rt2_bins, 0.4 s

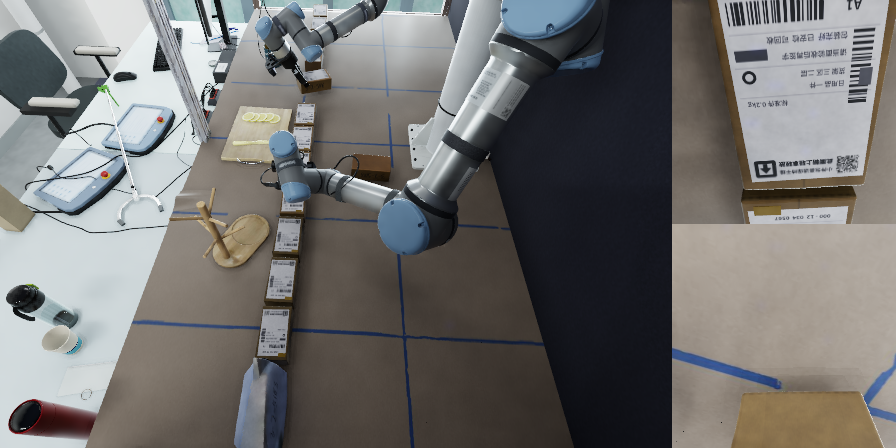R 591 -343 65, -46 -17 -87, 35 -94 0, 79. L 571 252 81, 0 -48 -88, 100 -1 0, 87. Camera 408 1111 1003, 1 -57 -82, -100 -3 1

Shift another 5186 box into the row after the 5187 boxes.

0 119 159 125 130 125 215 143 128 128 128 128 128 128 0
